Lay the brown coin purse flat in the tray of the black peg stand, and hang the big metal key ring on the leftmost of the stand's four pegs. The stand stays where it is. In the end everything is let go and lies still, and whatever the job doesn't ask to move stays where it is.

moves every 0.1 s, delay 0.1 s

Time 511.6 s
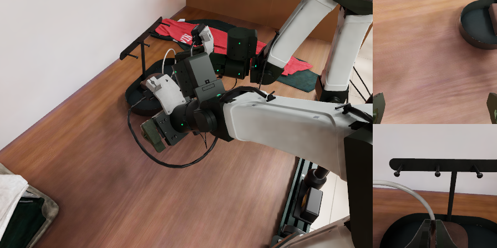C546 R485608417409508540540499592003 L480614358445568549566500575095

R478496502 L505505492
R480497504 L504503494
R482499503 L502501496
R483501504 L501500498
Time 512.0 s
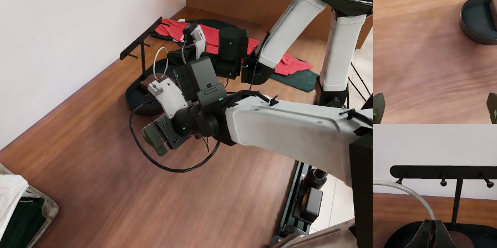C546 R481607418409506540540499591003 L481615356446569548567500575095

R484501504
R485502505
R485502504
R486503503
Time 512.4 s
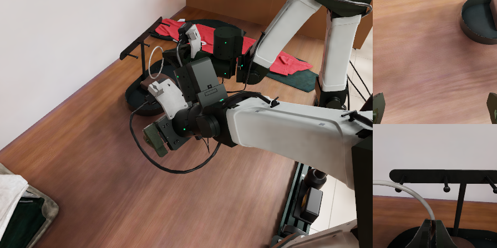C546 R478606419409505540540500591003 L481615356446568549567500575095

R489503503
R491503503
R492503502
R493503503
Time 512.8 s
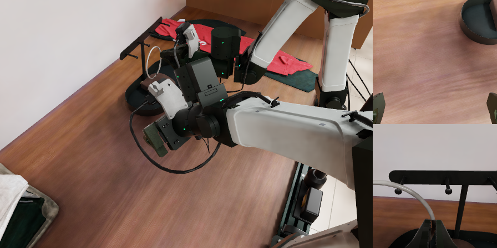C546 R477607419409505540540500591003 L481615356446568549567500575095

R493502503
R493502502
R494502502
R497501501
hold
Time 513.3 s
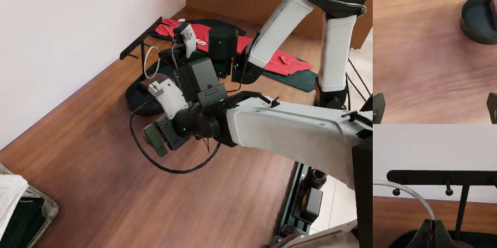C546 R475607419409506541541499591003 L481615356446568549567500575095

hold
hold
hold
R488500504501501502497
R476499509501501503497
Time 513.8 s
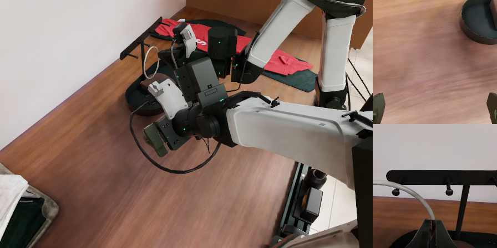C546 R474607420409506541541500591003 L481615356446568548567500575095

R470500512501502505497
R470498513502502506497
R478503509501502503497
R486509506
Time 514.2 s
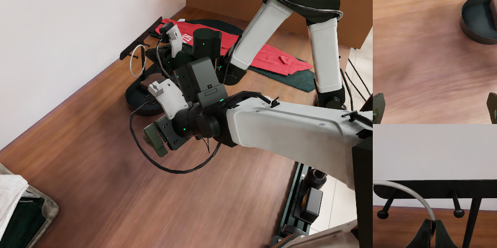C546 R464609424409502542542501591003 L481615356446568548567500575095

R492513503501501498497
R495516502500501497497
R498510502
R499504502
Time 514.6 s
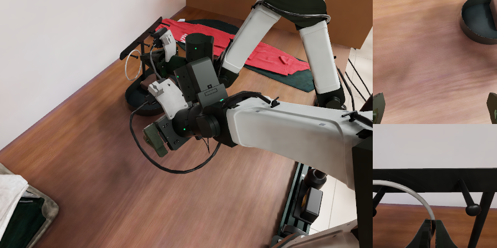C546 R461614424409505542542500591003 L481615356446568548567500575095

hold
hold
hold
hold
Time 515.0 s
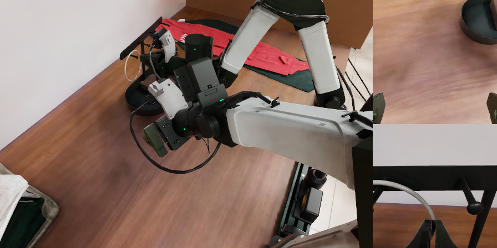C546 R461613424409504542542500591003 L481615356446568548567500575095

R501501501501500500525
R501501501501500500525
R501500500501500500516
hold
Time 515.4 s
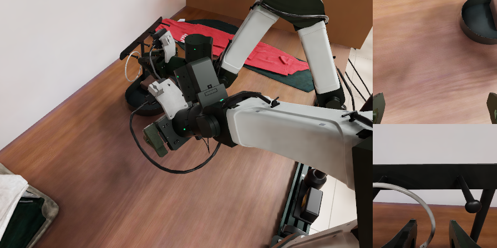C546 R461614425410505542542500591027 L481615356446568548567500575095

hold
hold
R506500496
R512501494
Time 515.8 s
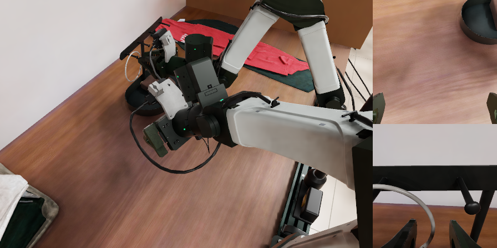C546 R461613425410504542542500591027 L481615356446568548567500575095

R523502489
R532500486
R535491483
R531485481
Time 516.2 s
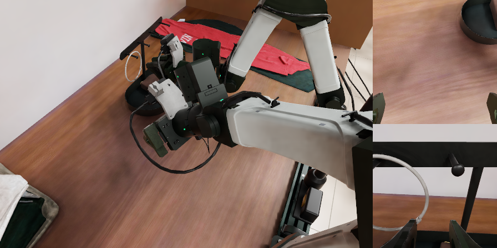C546 R468617423410507543543499590027 L481615356446568548567500575095

R527486481
R520491486
R517491488
R516491489
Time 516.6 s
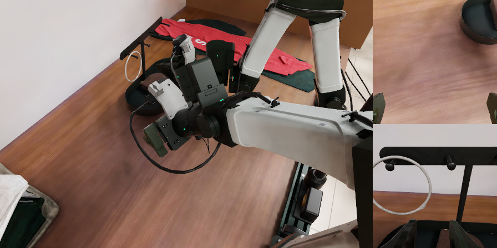C546 R476616419410506543543499590027 L481615356446568548567500575095

R516490489
R514490489
R513491490
R513492490
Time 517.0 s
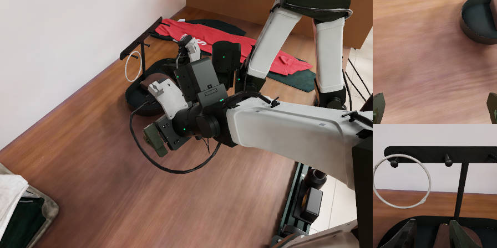C546 R479615417410506543543499590027 L481615356446568548567500575095

R513492490
R512492490
R509491492
R507491493
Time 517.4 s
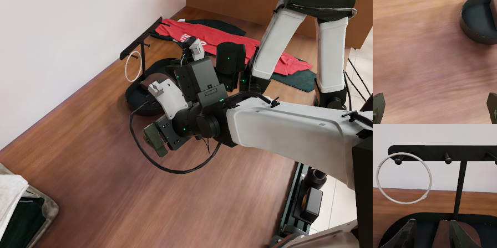C546 R482615416410506543543499590027 L481615356446568548567500575095

R505492494
R505493494
R505493494
R505493494
